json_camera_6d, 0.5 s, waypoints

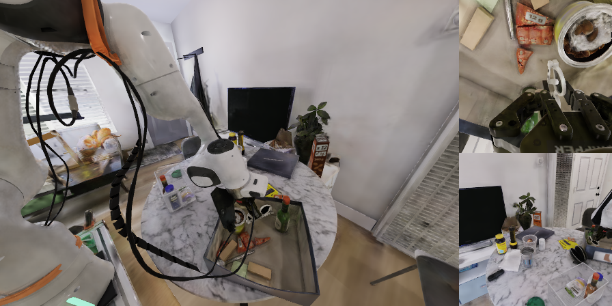R 98 242 535, 36 77 53, -37 -41 84, 28. Camera 567, -8 -88 -47
{"arm": {"position": [0.098, 0.242, 0.535], "rotation": [-0.859, 0.494, -0.136, -0.367, -0.409, 0.835], "gripper": 0.028}}

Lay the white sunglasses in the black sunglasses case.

{"arm": {"position": [0.085, 0.182, 0.520], "rotation": [-0.858, 0.495, -0.135, -0.342, -0.355, 0.870], "gripper": 0.000}}
